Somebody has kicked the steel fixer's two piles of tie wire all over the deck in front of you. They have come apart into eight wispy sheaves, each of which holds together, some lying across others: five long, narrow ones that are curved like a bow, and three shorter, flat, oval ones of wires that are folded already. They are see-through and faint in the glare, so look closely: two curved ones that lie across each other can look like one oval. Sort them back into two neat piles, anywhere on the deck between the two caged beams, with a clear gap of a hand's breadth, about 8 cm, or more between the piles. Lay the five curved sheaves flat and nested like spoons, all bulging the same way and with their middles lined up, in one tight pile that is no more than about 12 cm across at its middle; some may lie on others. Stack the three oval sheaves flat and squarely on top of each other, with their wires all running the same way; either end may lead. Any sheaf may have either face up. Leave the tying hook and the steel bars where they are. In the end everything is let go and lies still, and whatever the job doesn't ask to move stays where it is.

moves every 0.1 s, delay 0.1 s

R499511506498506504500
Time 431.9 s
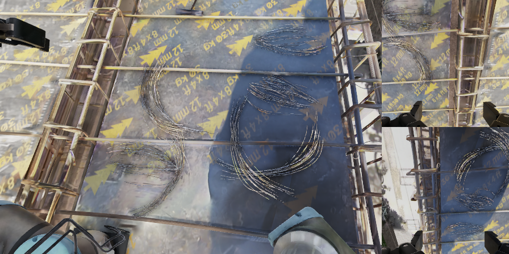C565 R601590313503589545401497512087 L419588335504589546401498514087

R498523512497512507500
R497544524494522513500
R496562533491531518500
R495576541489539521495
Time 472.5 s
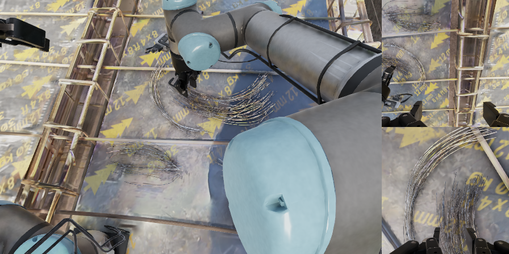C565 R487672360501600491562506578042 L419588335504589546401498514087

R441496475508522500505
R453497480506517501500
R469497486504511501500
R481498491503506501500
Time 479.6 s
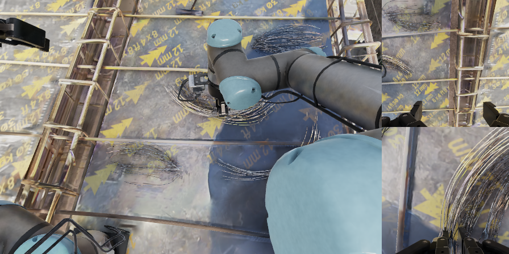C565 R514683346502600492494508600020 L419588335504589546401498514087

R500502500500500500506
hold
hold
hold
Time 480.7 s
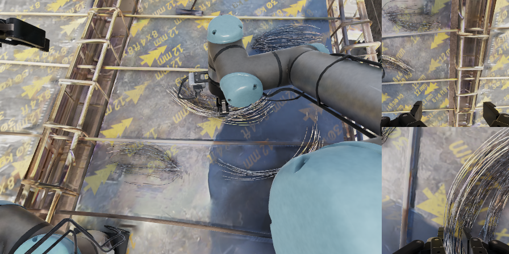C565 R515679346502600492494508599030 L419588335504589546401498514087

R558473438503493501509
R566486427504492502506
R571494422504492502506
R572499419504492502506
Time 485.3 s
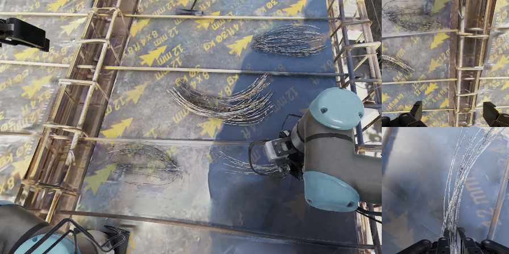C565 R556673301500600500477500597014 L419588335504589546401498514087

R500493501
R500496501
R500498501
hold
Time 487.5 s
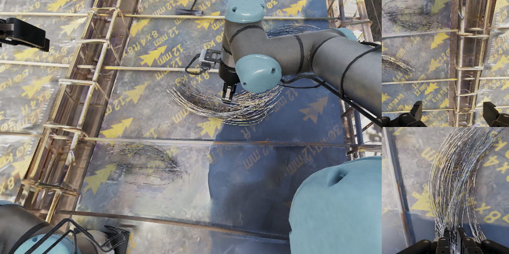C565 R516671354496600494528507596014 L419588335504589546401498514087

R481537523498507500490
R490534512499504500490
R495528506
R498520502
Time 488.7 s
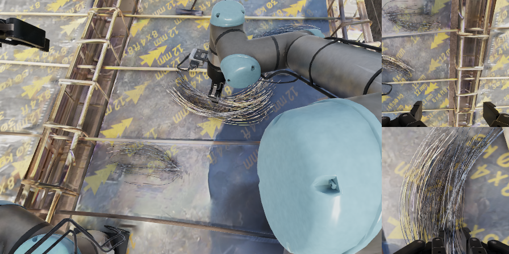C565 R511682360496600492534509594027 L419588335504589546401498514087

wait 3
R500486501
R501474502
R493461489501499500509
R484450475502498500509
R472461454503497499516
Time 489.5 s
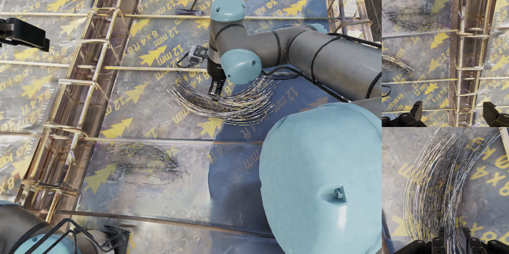C565 R511678359496600492534509594027 L419588335504589546401498514087

R461474436503497499516
R454488423503496499516
R450496416504496499514
R448501412504496498516
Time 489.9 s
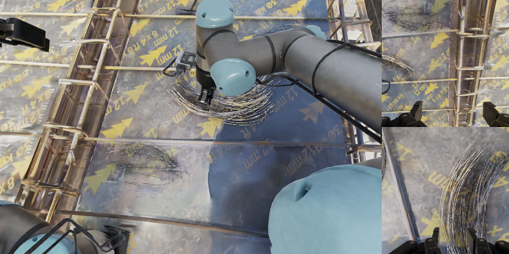C565 R502671346497600494531507595043 L419588335504589546401498514087

R448503410504496498515
R448504411504496498514
R449505413503496498514
R454504421503496499512
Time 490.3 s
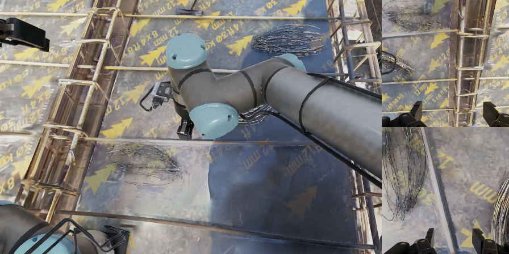C565 R490671325499600497528504596058 L419588335504589546401498514087

R459504429503497499511
R468503444502498499507
R475502456502498499507
R484501471
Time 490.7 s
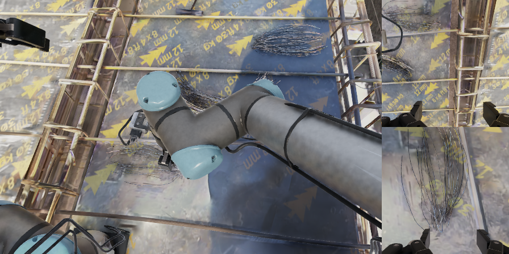C565 R478672306500600499525501597070 L419588335504589546401498514087

R491500483
R495500491
R498499496
R499499498
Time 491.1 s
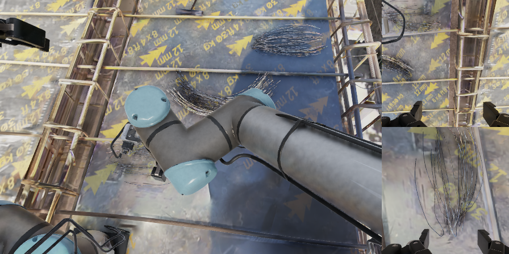C565 R476673302500600499524501597071 L419588335504589546401498514087

hold
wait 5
R500511500
R500522500
R500535500
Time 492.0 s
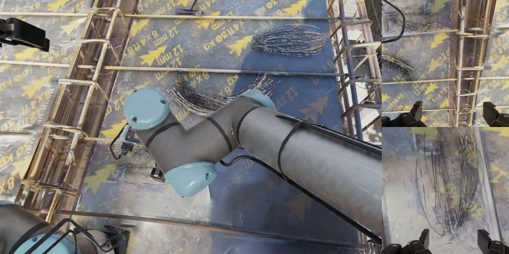C565 R476673302500600500524500597071 L419588335504589546401498514087

R500545500
R500546500
R500544500
R500536499
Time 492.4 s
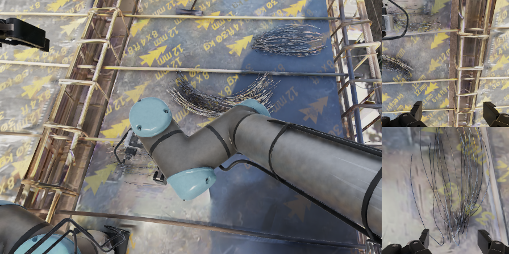C565 R476682302500600500524500597071 L419588335504589546401498514087

R500528499
R500519499
R500513499
R500508499500500500460
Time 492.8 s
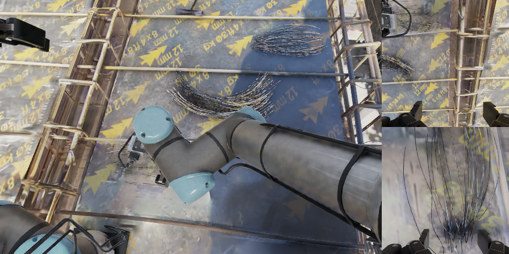C565 R476689302500600500524500597071 L419588335504589546401498514087

R500505499500500500460
R500503500500500500460
R501502500
R501502500500500500460
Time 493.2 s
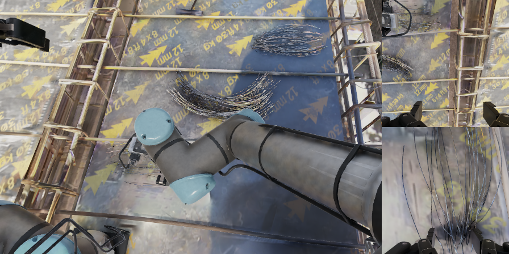C565 R476690302500600500524500597048 L419588335504589546401498514087

R501501500500500500460
R501501500500500500460
R501501500499500500460
hold
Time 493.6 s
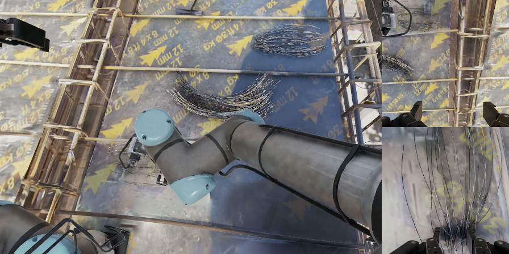C565 R476690302500600500524500597040 L419588335504589546401498514087

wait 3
R501491499
R501481499
R501463499
R499446501
R499442501
R499443501
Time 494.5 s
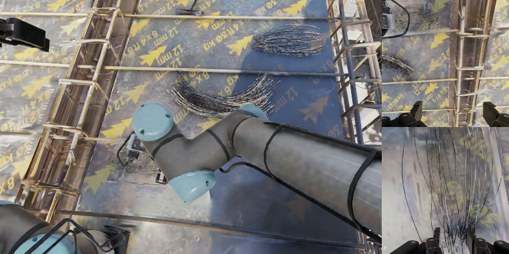C565 R476684301500600499524501597040 L419588335504589546401498514087

R499457501
R500471501
R500483501
R500490501
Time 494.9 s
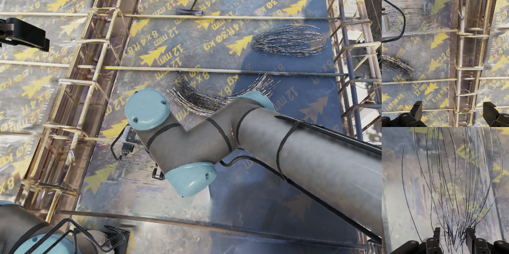C565 R476673301500600499524501597040 L419588335504589546401498514087

R500494501
R499495501
R499496501
R500498501
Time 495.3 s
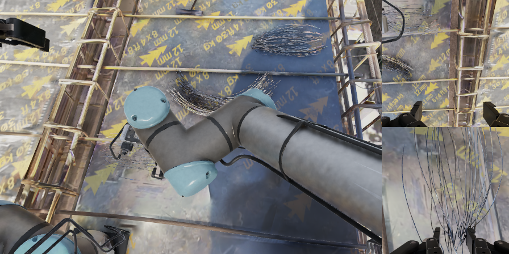C565 R476672302500600499524501597040 L419588335504589546401498514087

hold
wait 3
R507501511500508500490
R515501522500516500490
R528501543500530500490
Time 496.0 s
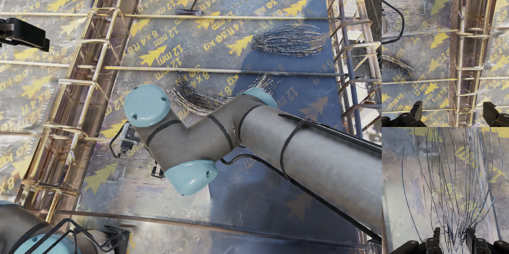C565 R477671303500600500527500596040 L419588335504589546401498514087

R539500561500541500490
R548500575499551500490
R555500583499557500490
R558500587499560499490
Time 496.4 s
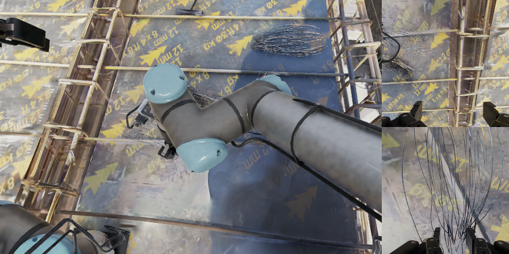C565 R486671318499600500559501581040 L419588335504589546401498514087

R560500589499561499490
R561500591499562499490
R562500591499562499490
R562501591498563499490
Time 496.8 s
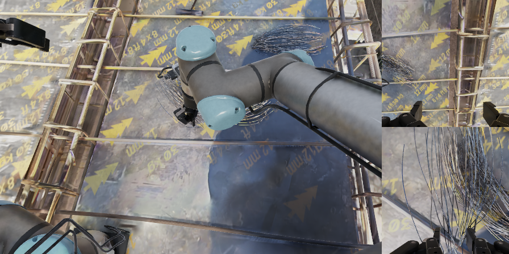C565 R499670337500600499588501547040 L419588335504589546401498514087

R562501591498563499490
R562501591498563499490
R562501591499563499490
R561501591499563499490
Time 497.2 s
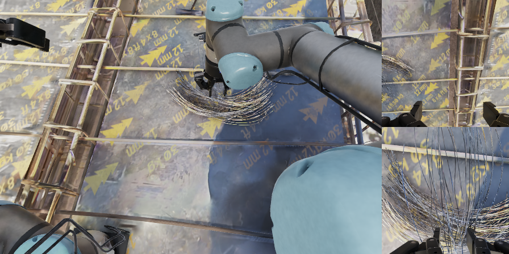C565 R515670362500600498599500490040 L419588335504589546401498514087

R561501591499563499490
R561501592499563499490
R561501591498563499490
R561501591498563499490
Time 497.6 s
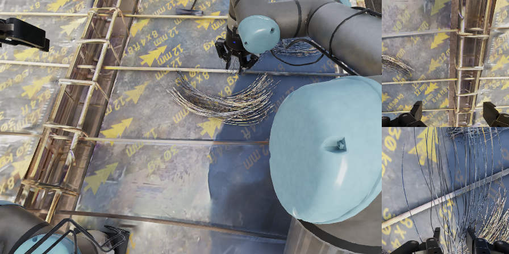C565 R528670382500600498584499446040 L419588335504589546401498514087

R561501591498562499490
R560501588498561498490
R558502585498559498490
R550512573499551498490
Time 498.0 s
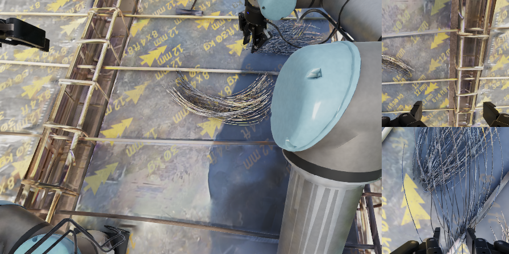C565 R542670404499600497546498411040 L419588335504589546401498514087

R543523562499543498490
R530533543499530499490
R519539527499519499490
R510536514499510500490
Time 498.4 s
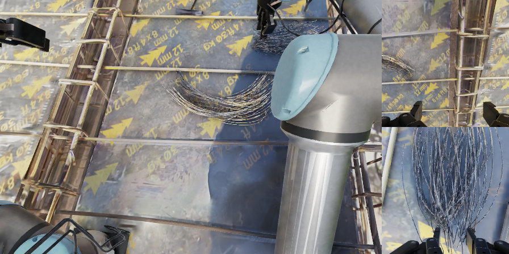C565 R553673419499600497510497401040 L419588335504589546401498514087

R505531507500505500490
R502522503
R501515501
R500510500499501500514
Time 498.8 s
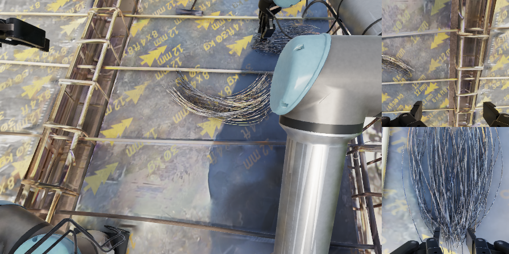C565 R555680422499600497504497400040 L419588335504589546401498514087

R500507499499501500513
R500505499499500500513
R500503499499500500513
R500502500500500500510
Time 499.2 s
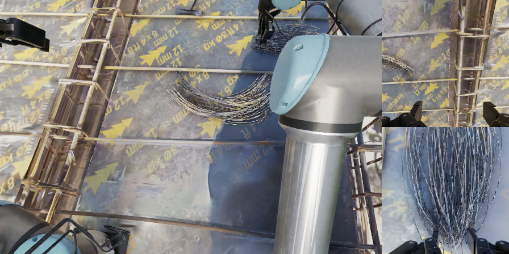C565 R555682422499600496503496400048 L419588335504589546401498514087

hold
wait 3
R500486500
R500473501
R505454488
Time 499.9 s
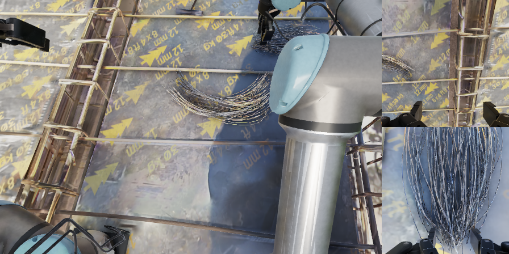C565 R555682422499600496503496400053 L419588335504589546401498514087

R511437476
R520437453501500500506
R528444434501500500506
R534451420501500500509
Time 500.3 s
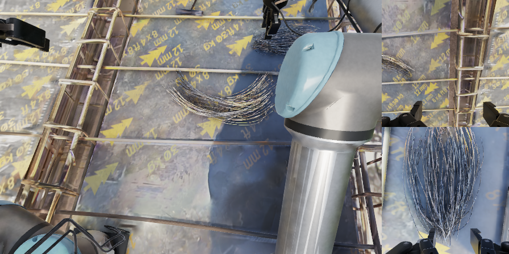C565 R558669415499600496503496400053 L419588335504589546401498514087

R537456413501500500509
R538460408501500499507
R539461406501500499507
R539462405501500499507
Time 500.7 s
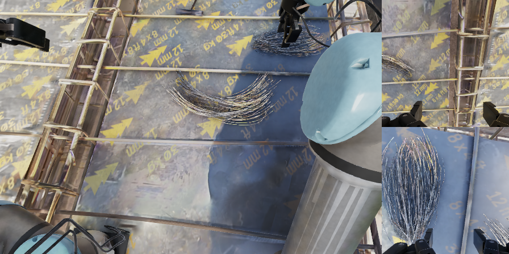C565 R566659397499600497503497400061 L419588335504589546401498514087

R539463405501500500507
R539463405501500500508
R539464405501500500507
R538464405501500500508
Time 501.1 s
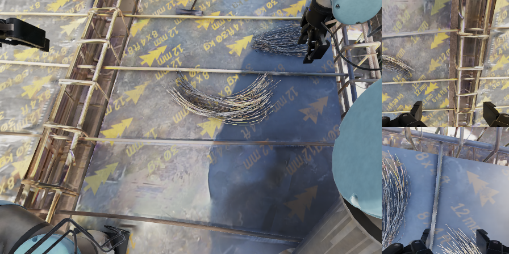C565 R576651374500600497503497400068 L419588335504589546401498514087

R538464405502500500507
R538464404501500500507
R538464404501500500507
R538464404501500500507
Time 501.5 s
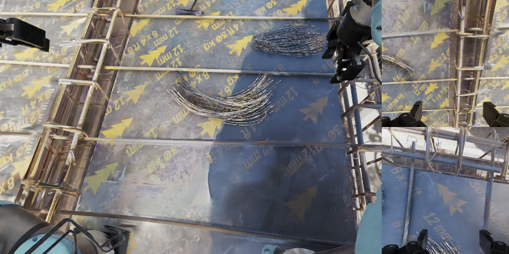C565 R586641349500600499503499400076 L419588335504589546401498514087

R538464404501500500507
R536466409501500500507
R534468413501500500506
R527473428501500500505
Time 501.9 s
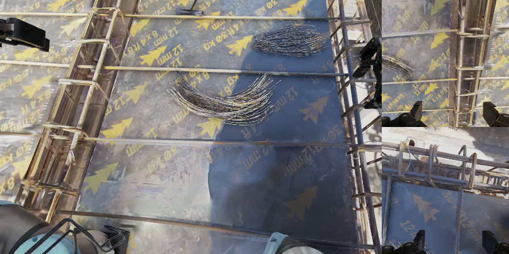C565 R596632326500600499503499400083 L419588335504589546401498514087

R522479441
R514486461
R508491476
R504495487
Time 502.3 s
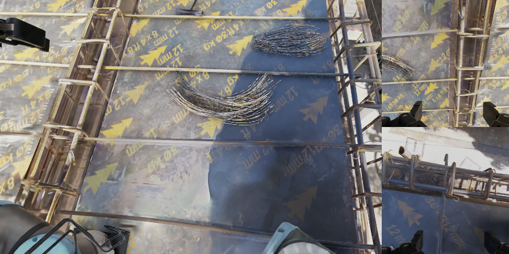C565 R601628314500600500503500400087 L419588335504589546401498514087

R501497493
R500498496
R499499498
hold
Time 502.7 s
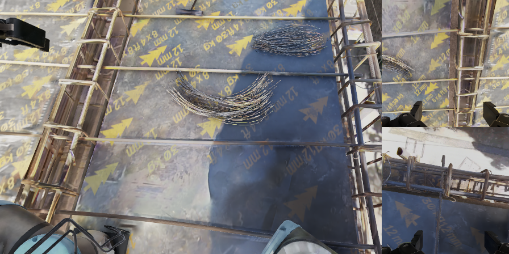C565 R601627312500600500503500400087 L419588335504589546401498514087

hold
hold
hold
hold
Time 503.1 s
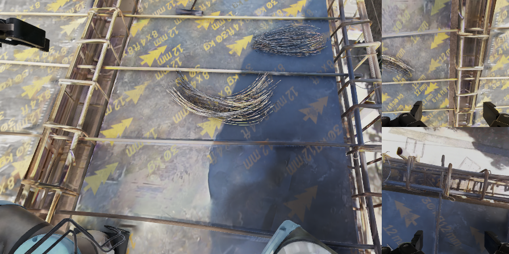C565 R601627311500600500503500400087 L419588335504589546401498514087

hold
hold
hold
hold
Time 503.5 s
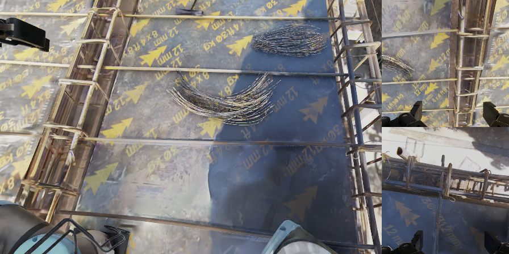C565 R601627311500600500503500400087 L419588335504589546401498514087

hold
hold
hold
hold
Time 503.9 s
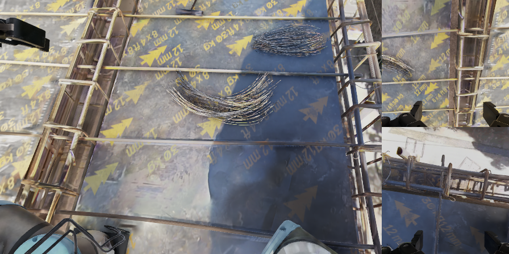C565 R601627311500600500503500400087 L419588335504589546401498514087

done
